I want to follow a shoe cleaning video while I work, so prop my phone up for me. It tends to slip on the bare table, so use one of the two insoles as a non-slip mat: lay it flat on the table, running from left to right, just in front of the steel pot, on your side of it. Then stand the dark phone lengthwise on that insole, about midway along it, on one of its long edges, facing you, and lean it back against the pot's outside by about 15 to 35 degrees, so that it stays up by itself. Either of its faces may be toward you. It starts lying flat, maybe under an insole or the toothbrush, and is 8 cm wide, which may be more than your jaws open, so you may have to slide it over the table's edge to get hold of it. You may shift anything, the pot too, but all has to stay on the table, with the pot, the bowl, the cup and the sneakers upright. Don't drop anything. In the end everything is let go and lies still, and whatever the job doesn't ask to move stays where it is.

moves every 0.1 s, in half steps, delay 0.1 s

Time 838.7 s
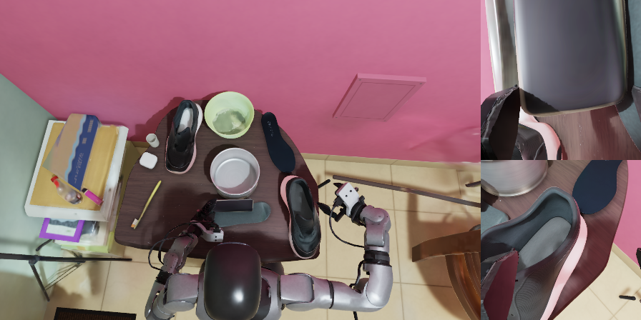C571 R565742309442560555570502571080e580710237 L476771304550543575488589457075e438747225

L519492507505502497490
L517492506505502497490
L519492509505504497490
L519492509505504497490
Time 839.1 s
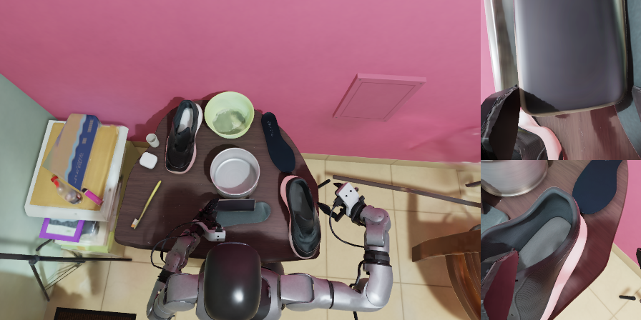C571 R565742309442560555570502571080e580710237 L478771305550543575488590457075e439747226

L515490506505504497490
L512490504505502497490
L510488503505502497490
L510488503
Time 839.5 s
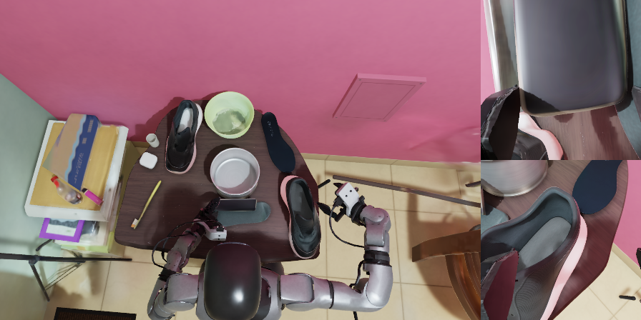C571 R565742309442560555570502571080e580710237 L479771305551542575487590458075e439748227

L510488503
L510490503
L508490503
L504492501
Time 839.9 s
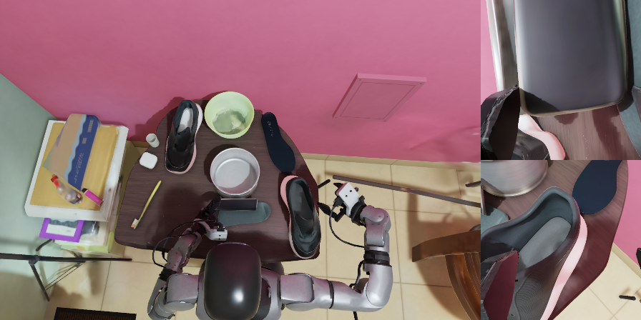C571 R565742309442560555570502571080e580710237 L480771305552541575487590459075e439748227

L502496500
hold
hold
hold
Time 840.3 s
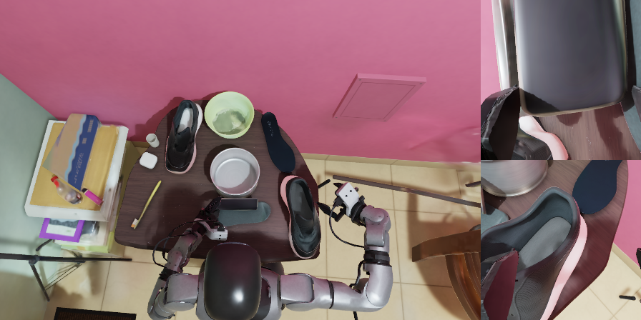C571 R565742309442560555570502571080e580710237 L480770306552540575488591460075e439748227

L500504502
L499506504
L499508508
L499510506
L499510504
L502512502
